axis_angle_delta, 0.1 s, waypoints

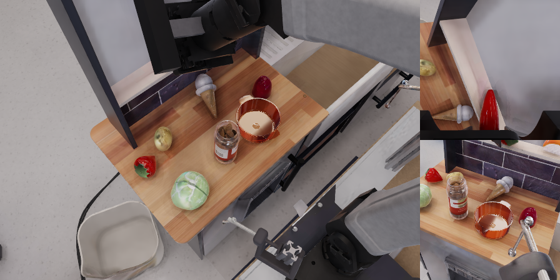R 384 -25 257, 61 18 -77, 78 -32 54, 46. Camera 79 217 679, 34 -30 -89, -65 -76 1

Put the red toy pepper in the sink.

position: 0.6 -0.1 -0.5; rotation: 0.10 -0.68 -0.73 1.3; gripper: 4.5
